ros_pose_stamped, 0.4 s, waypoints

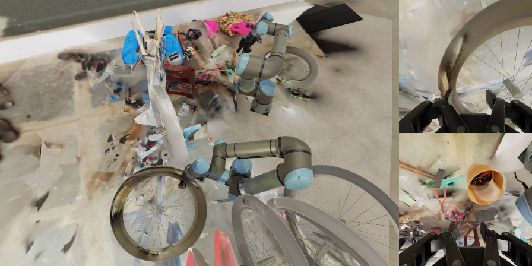R 264 -507 253, 43 33 -84, -56 83 5, 52. L 305 487 132, 40 4 -92, -8 100 1, 70. Camera 9 975 1590, 18 -48 -86, -94 -35 0
right_pose: {position: {x: 0.2639, y: -0.5072, z: 0.2533}, orientation: {x: -0.273, y: 0.920, z: 0.102, w: 0.262}}
right_gripper: {position: 0.0520}
left_pose: {position: {x: 0.3052, y: 0.4867, z: 0.1324}, orientation: {x: -0.036, y: 0.979, z: 0.010, w: 0.202}}
left_gripper: {position: 0.0695}

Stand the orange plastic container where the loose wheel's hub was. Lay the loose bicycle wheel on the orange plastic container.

right_pose: {position: {x: 0.2181, y: -0.5355, z: 0.1827}, orientation: {x: -0.351, y: 0.872, z: 0.150, w: 0.305}}
right_gripper: {position: 0.0457}
left_pose: {position: {x: 0.3363, y: 0.6384, z: 0.1249}, orientation: {x: -0.080, y: 0.958, z: 0.025, w: 0.275}}
left_gripper: {position: 0.0580}
